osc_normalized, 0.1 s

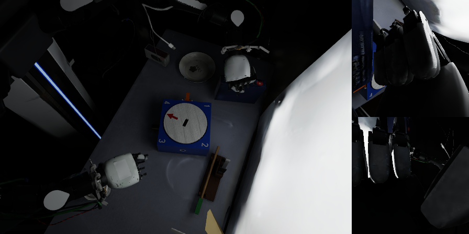R 338 -140 189, -41 62 -67, -79 -61 -8, 94, tips 39 132 73, 43 8 80, 26 77 10, 41 75 -2, 54 74 -18. L 577 340 160, -1 1 -100, 33 -94 -2, 35, tips 39 -100 75, 40 -39 79, 23 -72 14, 36 -75 1, 53 -72 -12. Camera 560 -223 948, -18 37 -91, 90 44 0

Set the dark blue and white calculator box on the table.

[0.000, 0.000, 0.000, 0.000, 0.000, 0.000, -1.00, 0.000, 0.000, 0.000, 0.000, 0.000, 0.000, 0.000, 0.000, 0.000, 0.000, 0.000, 0.000, 0.000, 0.000, 0.000, 0.007, 0.006, -0.050, -0.002, -0.003, 0.005, 1.00, 0.000, 0.000, 0.000, 0.000, 0.000, 0.000, 0.000, 0.000, 0.000, 0.000, 0.000, 0.000, 0.000, 0.000, 0.000]
